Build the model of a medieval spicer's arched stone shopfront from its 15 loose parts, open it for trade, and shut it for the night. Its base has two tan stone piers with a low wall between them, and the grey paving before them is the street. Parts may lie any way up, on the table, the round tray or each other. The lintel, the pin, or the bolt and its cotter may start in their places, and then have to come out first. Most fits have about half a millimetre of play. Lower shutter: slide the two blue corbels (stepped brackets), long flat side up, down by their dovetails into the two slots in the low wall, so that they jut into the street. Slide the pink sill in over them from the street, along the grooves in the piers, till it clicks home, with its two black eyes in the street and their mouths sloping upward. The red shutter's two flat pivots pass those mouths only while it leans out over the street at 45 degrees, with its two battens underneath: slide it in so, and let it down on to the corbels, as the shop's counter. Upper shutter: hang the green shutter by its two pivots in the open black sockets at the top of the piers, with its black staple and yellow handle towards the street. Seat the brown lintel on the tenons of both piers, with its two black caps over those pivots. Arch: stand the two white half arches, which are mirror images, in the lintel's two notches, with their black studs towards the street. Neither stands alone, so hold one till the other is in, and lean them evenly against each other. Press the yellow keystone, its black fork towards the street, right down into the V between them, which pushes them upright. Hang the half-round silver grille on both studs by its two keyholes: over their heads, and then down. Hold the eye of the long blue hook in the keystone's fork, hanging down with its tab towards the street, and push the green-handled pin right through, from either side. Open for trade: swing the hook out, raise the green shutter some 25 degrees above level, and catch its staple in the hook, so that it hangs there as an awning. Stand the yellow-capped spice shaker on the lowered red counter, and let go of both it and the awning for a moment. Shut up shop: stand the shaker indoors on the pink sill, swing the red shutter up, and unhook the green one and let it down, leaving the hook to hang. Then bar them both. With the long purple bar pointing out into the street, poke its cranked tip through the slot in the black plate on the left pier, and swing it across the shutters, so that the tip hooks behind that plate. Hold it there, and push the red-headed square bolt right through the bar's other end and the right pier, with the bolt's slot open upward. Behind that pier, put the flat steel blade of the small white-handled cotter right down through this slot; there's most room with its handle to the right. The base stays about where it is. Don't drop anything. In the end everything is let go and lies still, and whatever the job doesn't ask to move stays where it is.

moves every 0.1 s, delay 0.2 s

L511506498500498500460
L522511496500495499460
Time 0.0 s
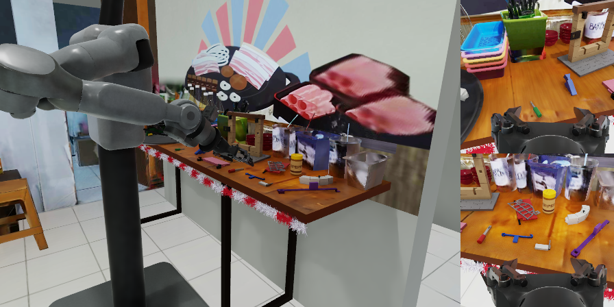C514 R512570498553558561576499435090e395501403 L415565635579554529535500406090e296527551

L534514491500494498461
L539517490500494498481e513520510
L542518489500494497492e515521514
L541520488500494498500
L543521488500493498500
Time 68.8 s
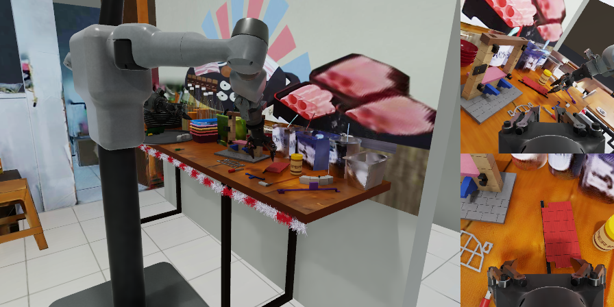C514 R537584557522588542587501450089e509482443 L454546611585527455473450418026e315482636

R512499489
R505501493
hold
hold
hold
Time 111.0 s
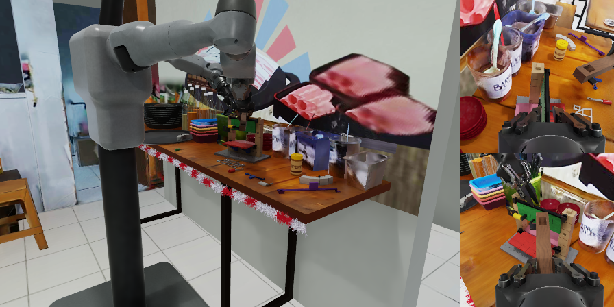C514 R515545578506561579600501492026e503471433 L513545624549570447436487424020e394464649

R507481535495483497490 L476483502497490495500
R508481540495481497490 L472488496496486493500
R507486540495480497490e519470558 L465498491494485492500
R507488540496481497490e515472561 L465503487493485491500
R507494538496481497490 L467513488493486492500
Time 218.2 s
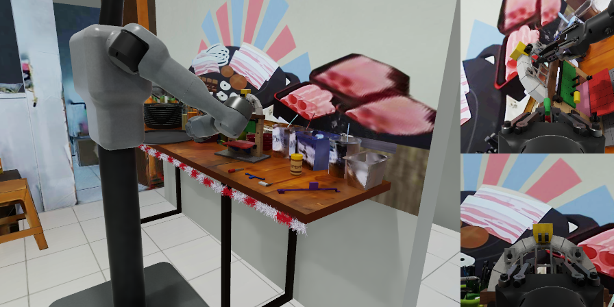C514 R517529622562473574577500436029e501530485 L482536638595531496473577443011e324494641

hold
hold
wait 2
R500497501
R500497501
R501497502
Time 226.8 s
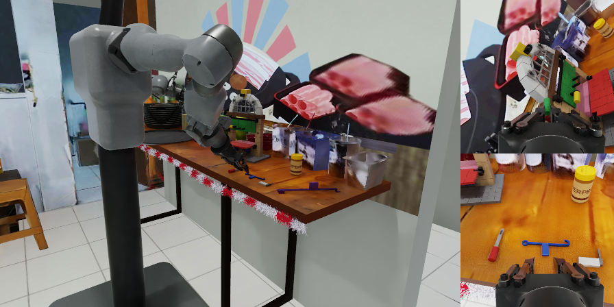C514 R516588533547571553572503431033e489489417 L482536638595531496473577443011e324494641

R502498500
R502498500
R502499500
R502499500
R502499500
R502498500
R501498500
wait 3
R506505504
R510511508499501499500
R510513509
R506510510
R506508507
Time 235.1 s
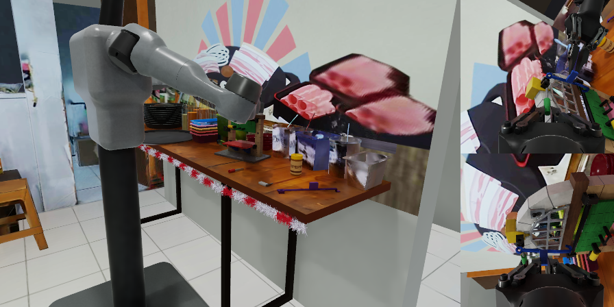C514 R508532614491506599494600494013e504514447 L502522631594525478469587463011e343508646

hold
hold
R500501502
R501501503
R502501503
R503500503
R502499503e497508502
R501499502e497508501
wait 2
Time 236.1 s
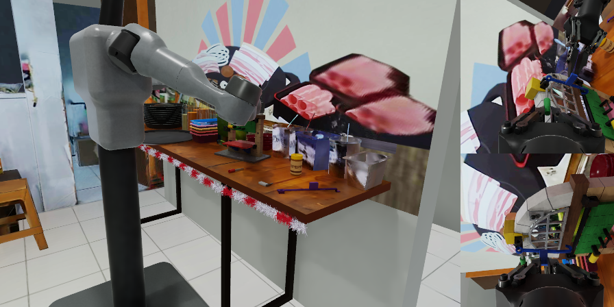C514 R509532615491506599494600494013e503515448 L502522631594525478469587463011e343508646

hold
hold
R501500502
R503500503
R503499503
R503498504
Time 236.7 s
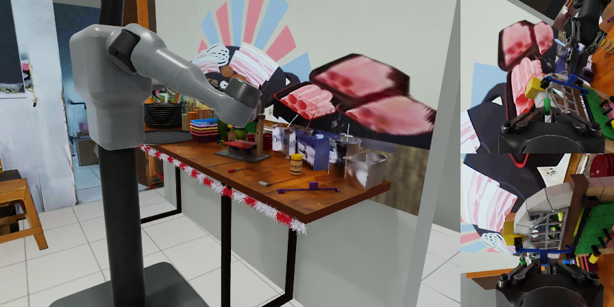C514 R509532615491506599494600493013e503517449 L502522631594525478469587463011e343508646

R504498505e496511505
R503498504e495513504
R501498502
hold
hold
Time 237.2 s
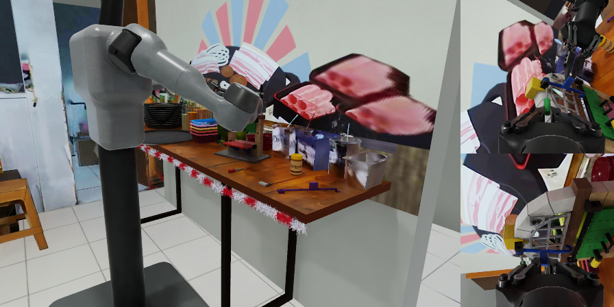C514 R511532617491506599494600494013e502519451 L502522631594525478469587463011e343508646

hold
L502500499499501500490
L504499498498502501490
L506498498
L504498500
hold
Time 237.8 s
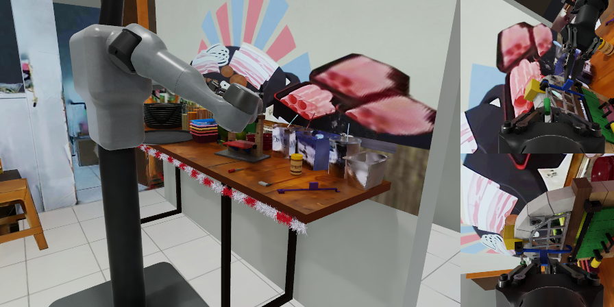C514 R511532617491506599494600494013e502520451 L503521630594525476467586462011e344508646

L500501502
hold
hold
hold
hold
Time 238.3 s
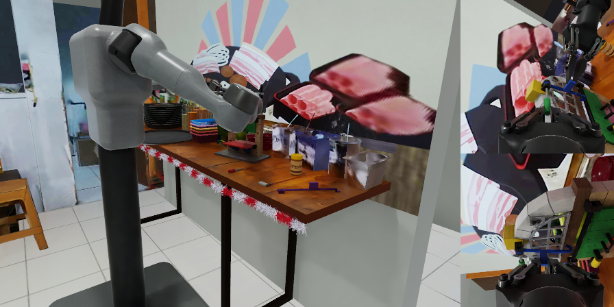C514 R511532617491506599494600494013e502520451 L503521630594525476467586462011e345509646

L500501499
L501501498
L503500497
L504499495
L504499495
L504500495
L503500496
L501500498
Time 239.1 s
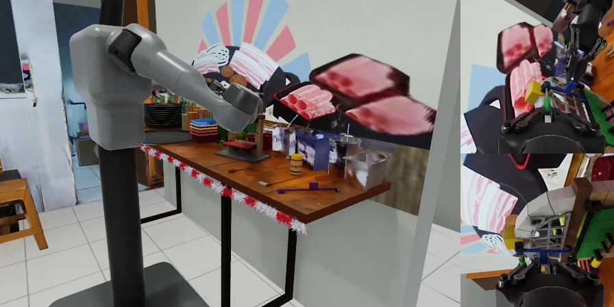C514 R511532617491506599494600494013e502520451 L505521629594525476467586462011e346510646

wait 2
L502500498
L503500497
L504500496
L504500496
L502500498
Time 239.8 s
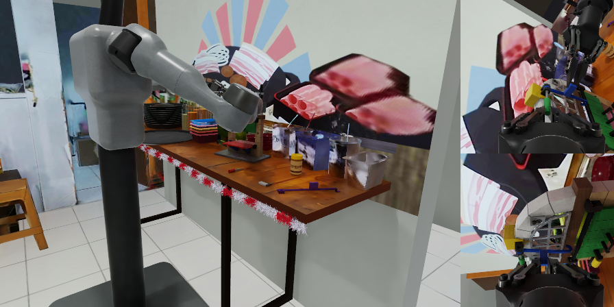C514 R511532617491506599494600494013e502520451 L506521628594525476467586462011e348510646

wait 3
L502500498
L505500496
L504500496
L503500497
L504500497
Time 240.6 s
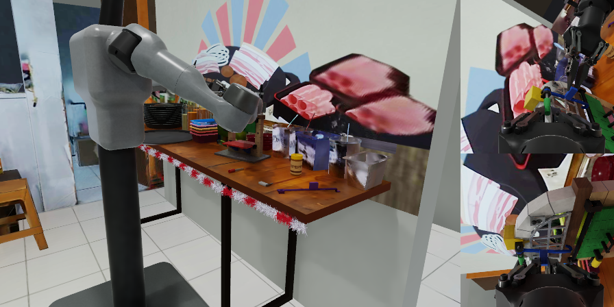C514 R511532617491506599494600494013e502520451 L508521626594525476467586462011e350511646

L504500496
L504500496
L505500496
L504500496
L502500499
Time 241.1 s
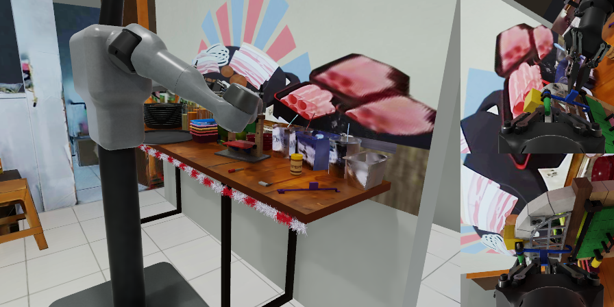C514 R511532617491506599494600494013e502520451 L510521624594525476467586462011e352512646

hold
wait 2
L501500499500500501514
L501500499500500501510
L500500499500500500508
hold
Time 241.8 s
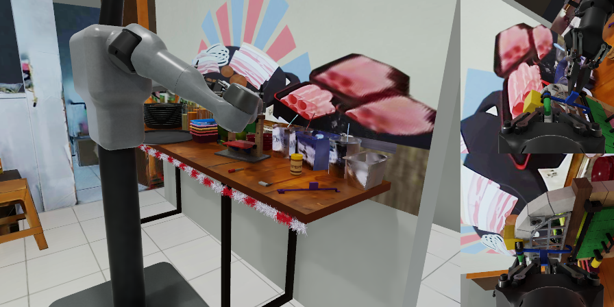C514 R511532617491506599494600494013e502520451 L510521624594526476467586462020e353512646

hold
hold
R499499498494500504490 L492499502
R497498496488500509490 L485496504
R497494494486500509490 L476494505
R497494495487500509490e484536513 L471494504
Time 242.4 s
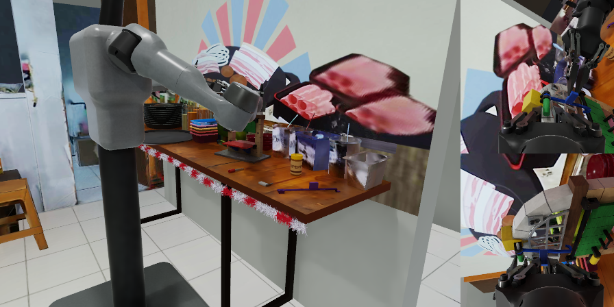C514 R510532616490511599489599488013e502521452 L508521624594526476466586462020e350511646

R497493496488500510490e471561529 L468515496502496502508
R496493498490501513490 L469534488503492503508
R497492499489502513490 L474549481503491505506
R497491499489501513490e484531550 L479553486503490506500
R499493501494501508490e485524538 L491553494503490505500e500522492
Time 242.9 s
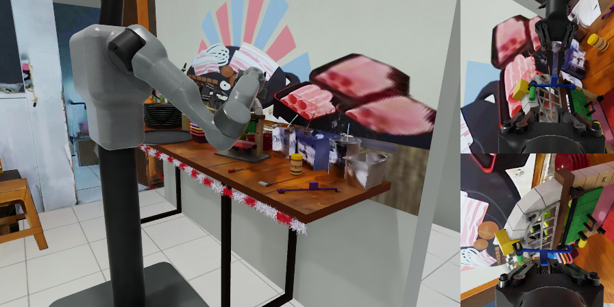C514 R508530613486534593473589464013e495534461 L495529625595529486468587462027e337506644

R501496504500501503490 L499555501503490505500e509532491
L507543506502491504500
Re488513515 L510534510502493503500
Re484516520 L509521509501495502500
R499498501 L507515507501497502500
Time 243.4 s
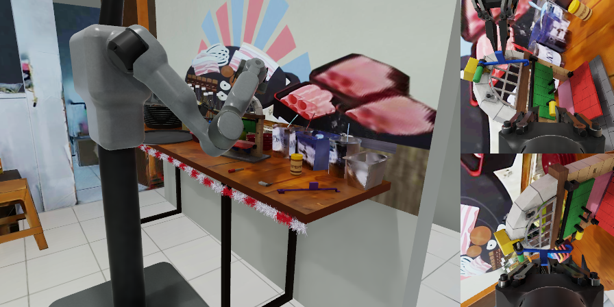C514 R507528613484540590466584457013e490543474 L493553625593537504468587462028e338515641

L504506504
Re496503506 L502502502
Re497503506
hold
hold
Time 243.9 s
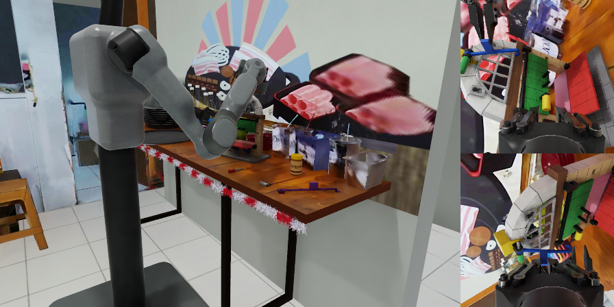C514 R507528613484539591466584457013e486547478 L495558627592538508467586462028e342519640

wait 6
L508503500
L517506501
L517507502
L514506503
L509505502
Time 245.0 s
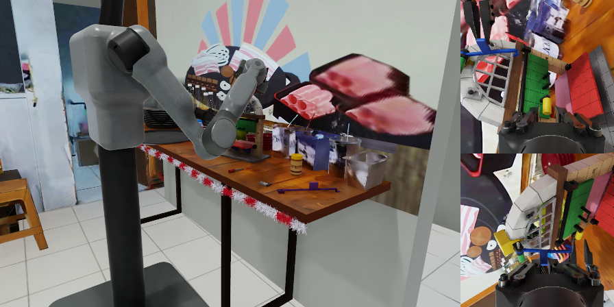C514 R507528613484539591465584458013e486547479 L499559627592538508467586462028e345522640

L505503500
L501501500499500500478
L501500499499500500478
L501499500500500500486
L500500500500500500491
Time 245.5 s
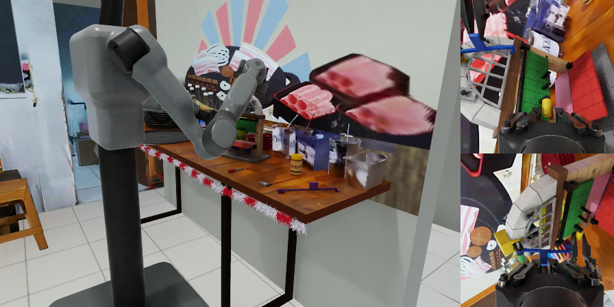C514 R507528613484539591465584458013e486547479 L503561628592538508468586461018e348524640

L500500500500500500491
L500500500500500500491
L495494494
L490488488
L489482486e491500498
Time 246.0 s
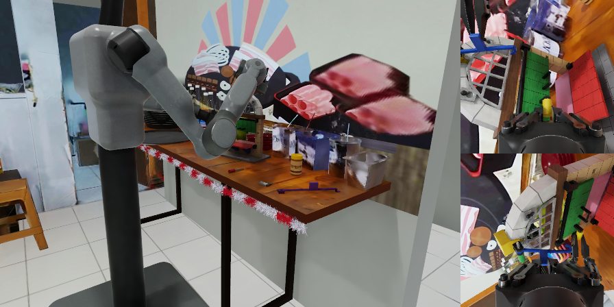C514 R507528613484539591465584458013e486547479 L502561628592539509467586461016e348524640

L491479489e492500498
L495476493
L497475496
L501473501
L504473504
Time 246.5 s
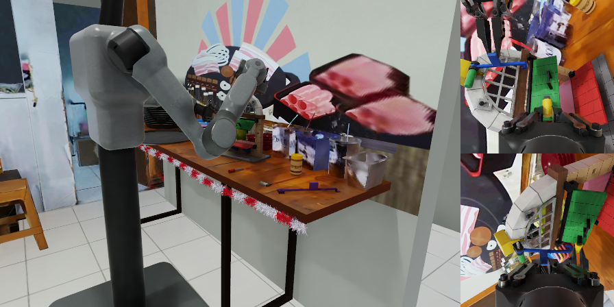C514 R507528613484539591465584458013e486547479 L498552623592539508467586461016e346523639

L508474509e507502501
L511474513e509504500
L508484510
L503495504
hold
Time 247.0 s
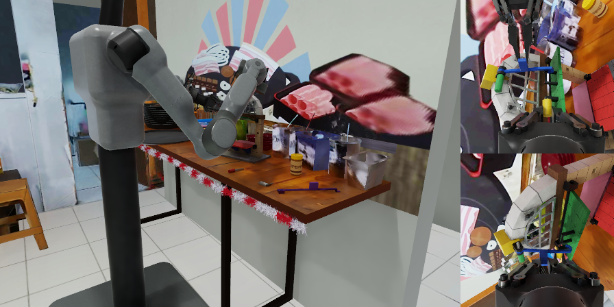C514 R507528613484539591465584458013e486547479 L501541626592539509467586461016e348522641

hold
R501502501503500498490
R501503502507501495490
R500505502508501494490e475519499
R499505501508501494490e472520502
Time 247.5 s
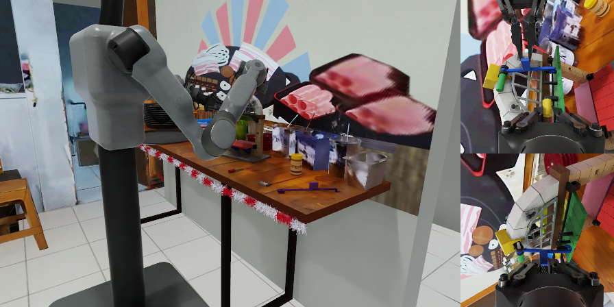C514 R508528614486535593468587462013e483549478 L501541626592539508467586461016e349522641

R499503503509501494490
R500504503509500494490
R500504502508500494490
R501505502508500494490
R500503501505500496514
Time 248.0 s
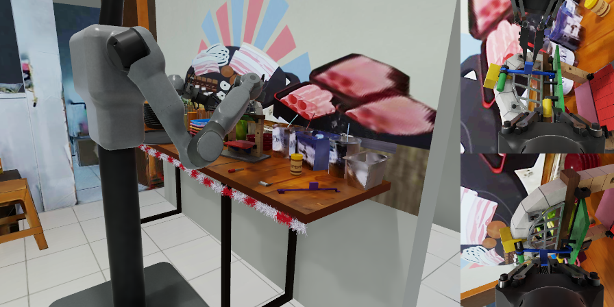C514 R509530615490524597479594475013e474555476 L501541626592539508467586461016e349522641

R500503500501500500512
R500499500500500500510
hold
hold
hold
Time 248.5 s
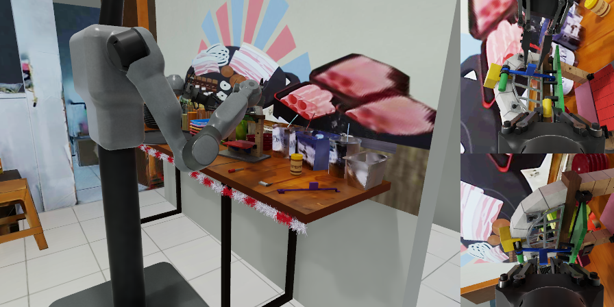C514 R509531615491519598482596480024e471557474 L501541626592539508467586461016e349522641

hold
R501497494
R501497489
R501498487e505495483
R500500489e506495484
R500501491
R500501493
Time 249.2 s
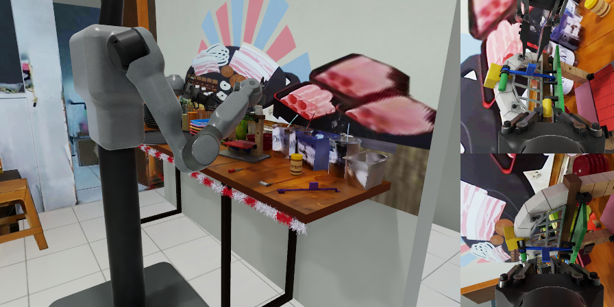C514 R510529612491518598483596480024e472556471 L501541626592539508467586461016e349522641

R500500494
R500500493
R500500493
R500501495
R500501498
